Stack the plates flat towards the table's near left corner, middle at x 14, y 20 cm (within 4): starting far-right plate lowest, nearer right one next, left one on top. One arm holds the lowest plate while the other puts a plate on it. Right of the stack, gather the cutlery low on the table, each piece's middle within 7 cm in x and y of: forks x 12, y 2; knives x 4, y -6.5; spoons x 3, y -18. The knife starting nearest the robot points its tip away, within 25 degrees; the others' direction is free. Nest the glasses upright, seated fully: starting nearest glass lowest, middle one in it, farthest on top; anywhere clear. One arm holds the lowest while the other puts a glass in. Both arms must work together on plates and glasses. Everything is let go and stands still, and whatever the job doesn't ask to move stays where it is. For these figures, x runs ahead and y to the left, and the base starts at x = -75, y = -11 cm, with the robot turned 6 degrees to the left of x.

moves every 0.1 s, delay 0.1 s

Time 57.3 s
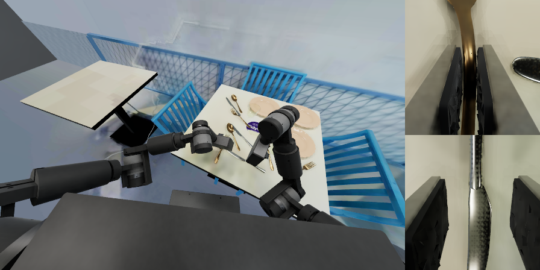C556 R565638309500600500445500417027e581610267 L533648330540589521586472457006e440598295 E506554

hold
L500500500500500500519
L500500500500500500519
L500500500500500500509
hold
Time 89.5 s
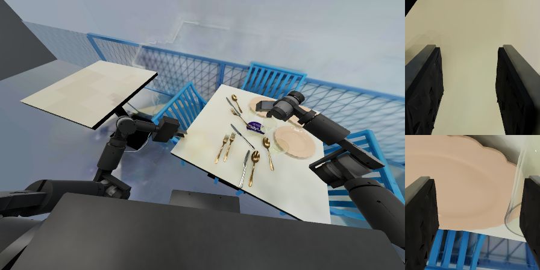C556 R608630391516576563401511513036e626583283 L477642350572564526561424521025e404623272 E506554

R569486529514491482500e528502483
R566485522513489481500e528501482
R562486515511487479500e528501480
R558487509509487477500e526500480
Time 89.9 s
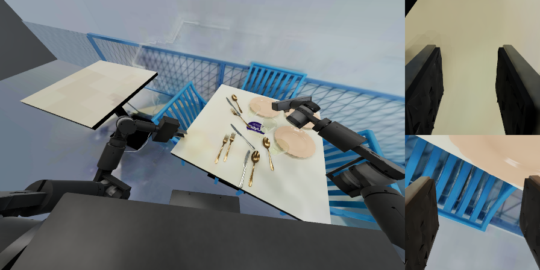C556 R636624403522555580406535502036e638584276 L477642350572564526561424521025e404623272 E506554

R553489503507486477500e525499479
R547493497504484477500e524498478
R542498491502484477500e523497478
R537502485500484477500e522496477
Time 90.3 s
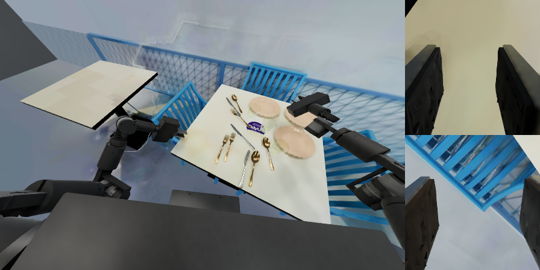C556 R657620404519539590425565488036e648584267 L477642350572564526561424521025e404623272 E506554

R532508480498483477500e520496477
R528512477497484479500e518495478
R525516473495484481500e517494479
R522519469493484482500e516493479
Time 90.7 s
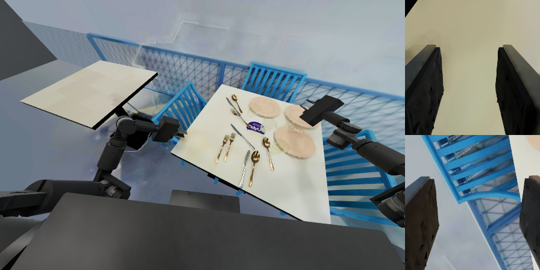C556 R670623396509537592455584471036e657582258 L477642350572564526561424521025e404623272 E506554

R520520467493485483500e514493480
R517521466493486485500e512494481
R516521466493487489500e510494483
R514520466492488490500e509494485
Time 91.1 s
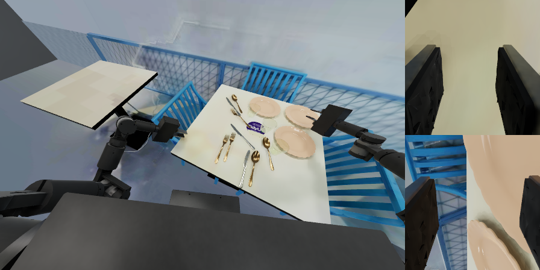C556 R678632382498545589484588455036e662580250 L477642350572564526561424521025e404623272 E506554

R512518469493490491500e507495487
R510516473494492493500e506496489
R508512477495494495500e505496491
R506508483496496496500e503497493
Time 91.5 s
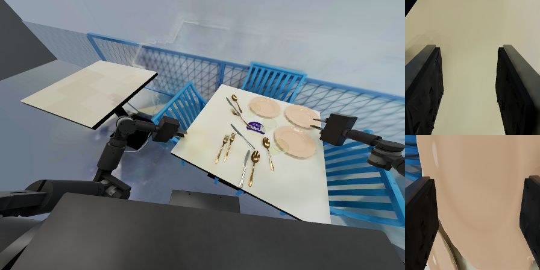C556 R682639370492554584501584446036e665578245 L477642350572564526561424521025e404623272 E506554

R504505491498498498500e502498497
R501502497e500499500
hold
hold
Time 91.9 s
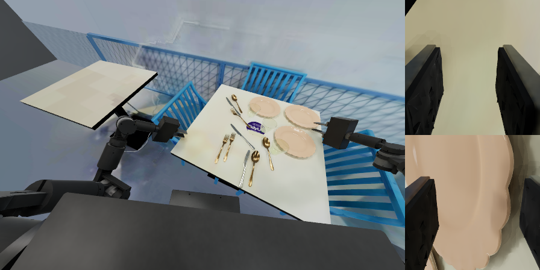C556 R683642366492557582506582443036e666577243 L477642350572564526561424521025e404623272 E506554

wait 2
R499502501
R499505502
R499506503
R498505503
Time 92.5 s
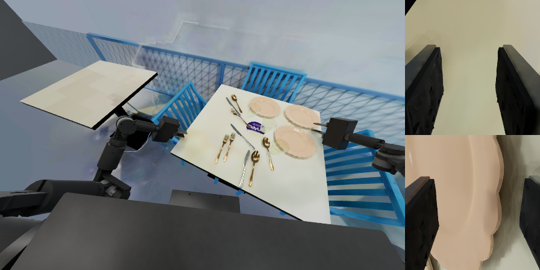C556 R684644366492557582506582443036e665578244 L477642350572564526561424521025e404623272 E506554

R498504503
R499502504
R499500504
R499500504
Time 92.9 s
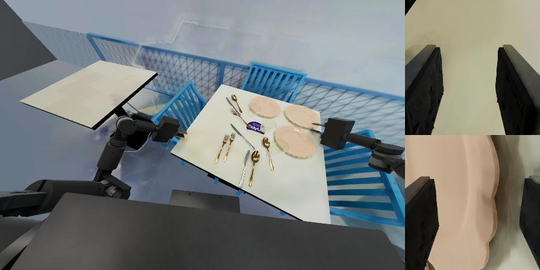C556 R684645368492557582506582443036e664579245 L477642350572564526561424521025e404623272 E506554

R499500504
R499500503
R499500503
R500500503
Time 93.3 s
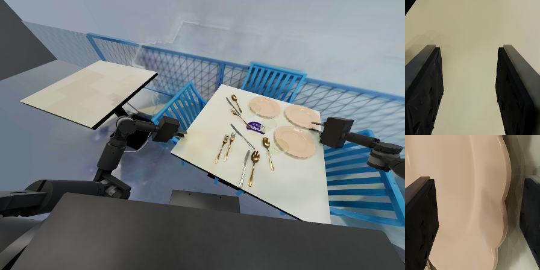C556 R683645369492557582506582443036e664580247 L477642350572564526561424521025e404623272 E506554

R499499504
R499499504
R499500503
R499500503
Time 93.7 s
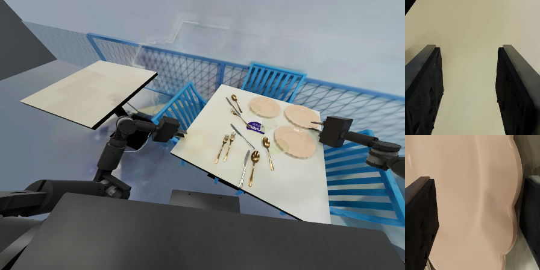C556 R683645370492557582506582443036e663580248 L477642350572564526561424521025e404623272 E506554

R500500503
R500500503
R499500503
R499499502
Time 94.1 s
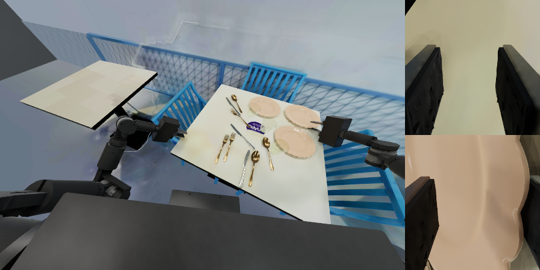C556 R683645372492557582506582443036e662581250 L477642350572564526561424521025e404623272 E506554

hold
Re498504500
Re498505500
hold
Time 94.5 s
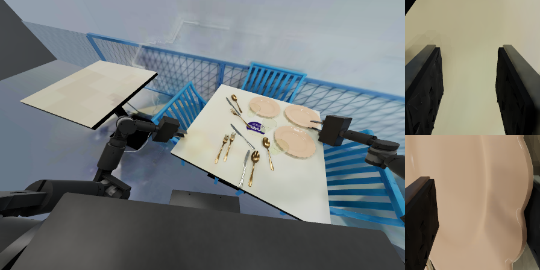C556 R683645372492557582505582443036e661581250 L477642350572564526561424521025e404623272 E506554

hold
hold
hold
R500500500500500500464
R500500500500500500464
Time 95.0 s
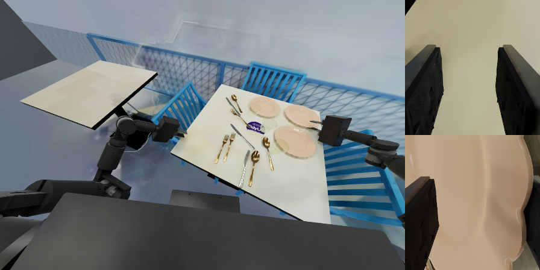C556 R683645372492557582506582443026e661582250 L477642350572564526561424521025e404623272 E506554

R500500500500500500485
R500500500500500500493
R500500500500500500493
R500500500500500500493
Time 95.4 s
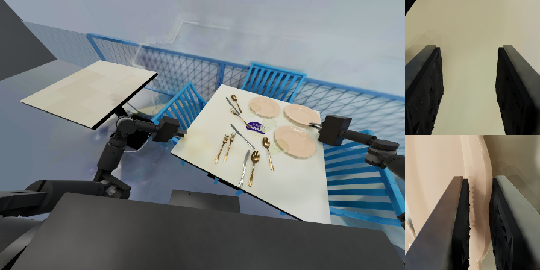C556 R683645372492557582505582444008e662582249 L477642350572564526561424521025e404623272 E506554

R494480495508500501493
R488460490516500502493
R490453487518500502495
R492453488518501502500
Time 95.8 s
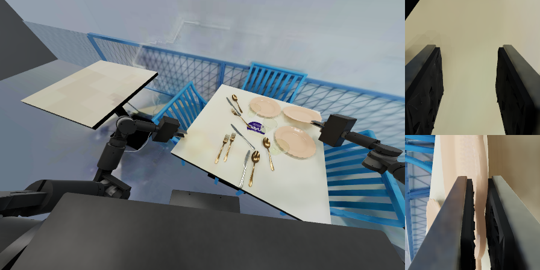C556 R678635370490544589505590456004e665583240 L477642350572564526561424521025e404623272 E506554

R480459490510501502500
R470464491
R467464492
R468463492
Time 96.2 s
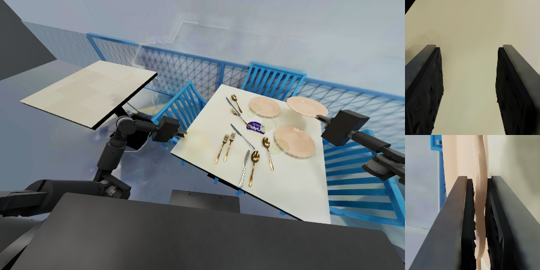C556 R668618366490533594502595467004e668580227 L477642350572564526561424521025e404623272 E506554

R467463493
R467463493
R468462493
R468461493
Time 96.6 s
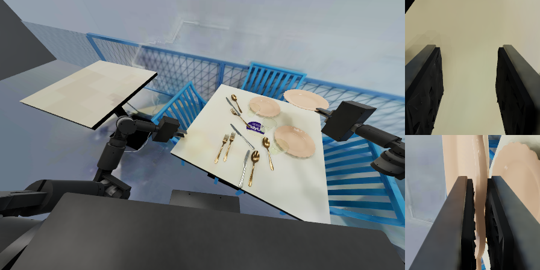C556 R653602363489533594503595467004e672568224 L477642350572564526561424521025e404623272 E506554

R484474496
R498489499
R502499500
hold
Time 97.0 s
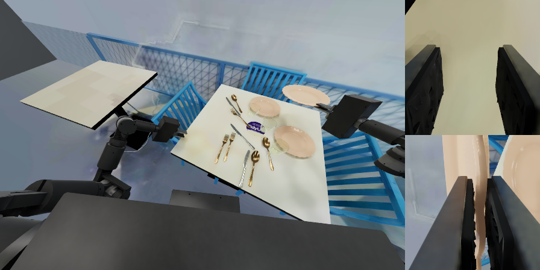C556 R647595361490533594503595468004e673562223 L477642350572564526561424521025e404623272 E506554

hold
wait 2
R496501501500499499497e500500502
R486504505500497497497e499503508
R472508508500494496497e498507515
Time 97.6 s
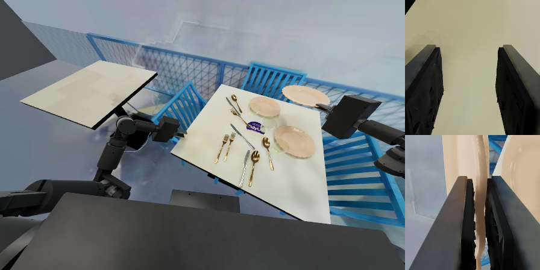C556 R646596362490533594504594467004e673562224 L477642350572564526561424521025e404623272 E506554

R457513511500491494497e497511521
R444518512500488493497e494517527
R432521511500486493497e491523531
R422524508501485493497e486529532
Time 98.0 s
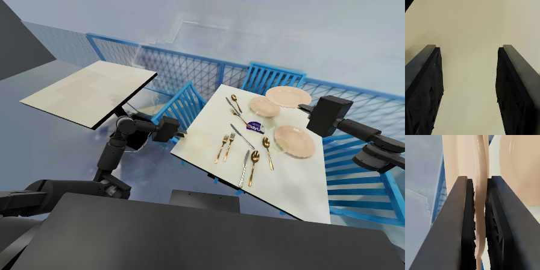C556 R626601366479534592519593470004e670568234 L477642350572564526561424521025e404623272 E506554

R415525504502484494497e481536532
R410525499503485495497e475542529
R408524493503486498497e469548525
R409521488503487499497e462553518
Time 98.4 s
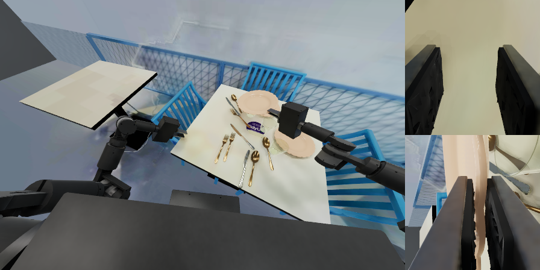C556 R591612367462533586533592479004e661584246 L477642350572564526561424521025e404623272 E506554

R413519483502489501497e456555510
R420516480501491503497e450555501
R428514478500493505497e445553492
R437513478499496506497e442549484
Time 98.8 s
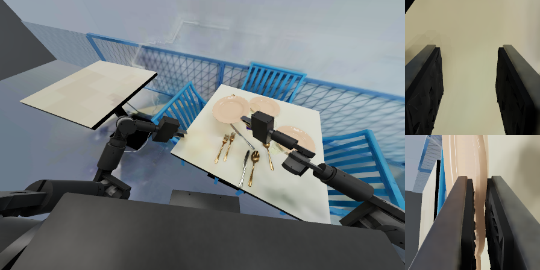C556 R556619360449530581536593488004e643606249 L477642350572564526561424521025e404623272 E506554

R446514478497498506497e439542477
R454515478496500505497e438535472
R462516478494501505497e440527468
R469516479493501505497e443519467
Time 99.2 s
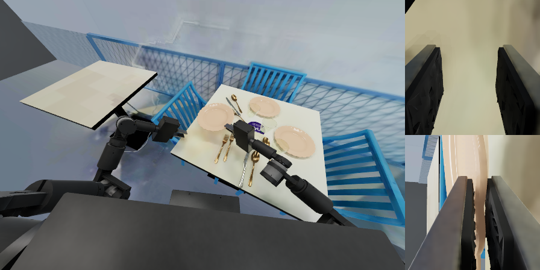C556 R535626351446530578530594485004e618623240 L477642350572564526561424521025e404623272 E506554

R475517480492502505497e447512467
R480518482492502504497e452506469
R484516484493501503497e459502473
R487513485494501503497e467499478
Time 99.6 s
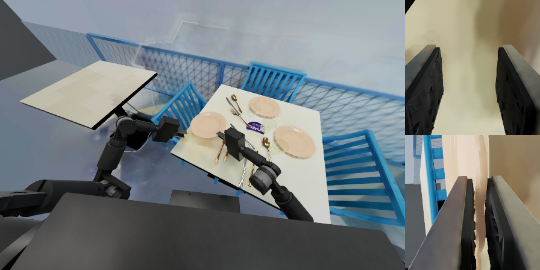C556 R526633343445535576525593475004e597628227 L477642350572564526561424521025e404623272 E506554

R491510489495501503497e477498483
R494506494497501501497e487498490
R498502498e495499496
hold
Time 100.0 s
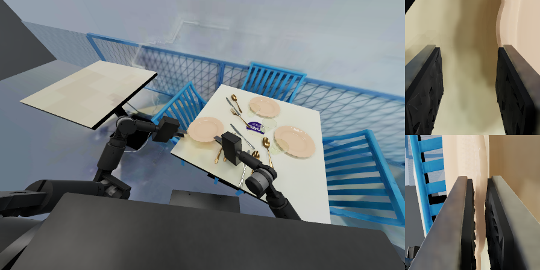C556 R523637340446538575523592469004e588628222 L477642350572564526561424521025e404623272 E506554

hold
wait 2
R500503500498500499506
R500506500495500497500
R500507499495500496500e511500516
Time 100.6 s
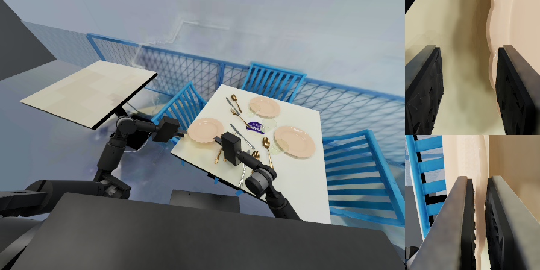C556 R522638339446541574524591467004e588628222 L477642350572564526561424521025e404623272 E506554

R500505500496500497500e517501518
R501506500496499496500
R501506500496500496500
R500505500497500497500
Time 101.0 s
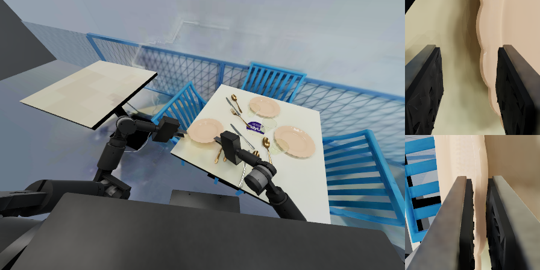C556 R523639340448547571528588462005e592628228 L477642350572564526561424521025e404623272 E506554

R500504500497500498506e514499514
R500504500497500498500e518498517
R502504500498500497500
R501504500497500498500
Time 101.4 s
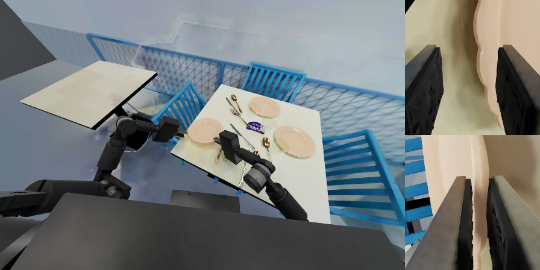C556 R523640340450551570530586458006e595627233 L477642350572564526561424521025e404623272 E506554

R501504500497500498500
R500504500e510497511
R500504500498500498500e512497513
R501504500497500497506
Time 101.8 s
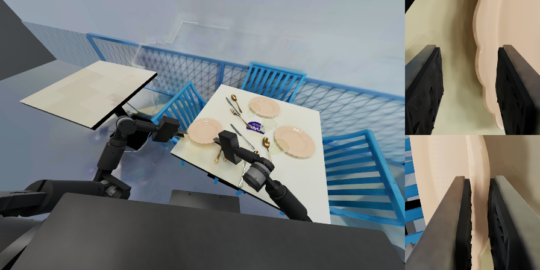C556 R522642340451555568532584455007e596627236 L477642350572564526561424521025e404623272 E506554

R501504499497500498500
R501503499
R501503500498500498500e507497510
R500504500497500498500e508496514
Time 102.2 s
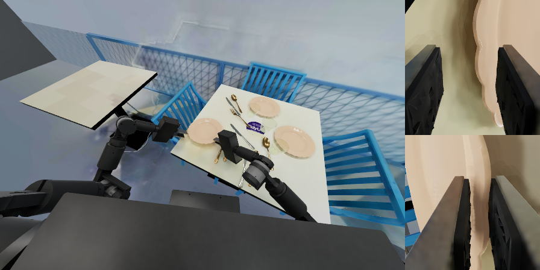C556 R523643340452558566534581453007e597626240 L477642350572564526561424521025e404623272 E506554

R501504500498500498500
R501502500499500499506
hold
hold
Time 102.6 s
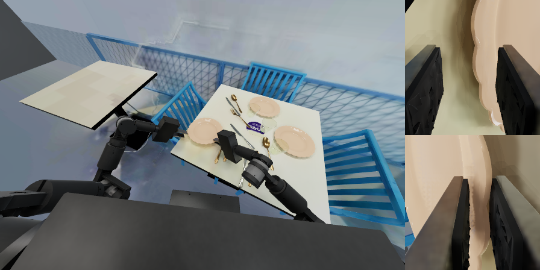C556 R523644340453560565535580451008e599625243 L477642350572564526561424521025e404623272 E506554

hold
R500501499499500500529
R500501500499500500529
R500500500500500500511
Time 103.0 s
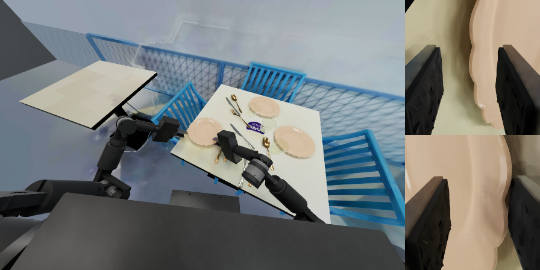C556 R523645339453561564536579450031e599625243 L477642350572564526561424521025e404623272 E506554

hold
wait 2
R503498495
R507497490
R509498489
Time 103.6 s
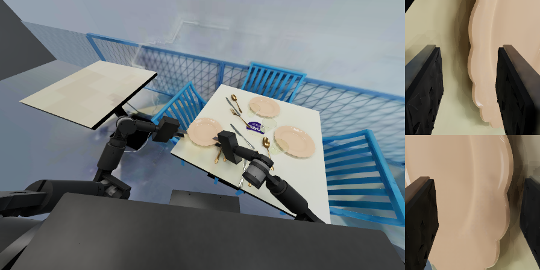C556 R523644338453561564535579450037e600625242 L477642350572564526561424521025e404623272 E506554

R508498490
R506484492
R504470494
R516465494e509495513
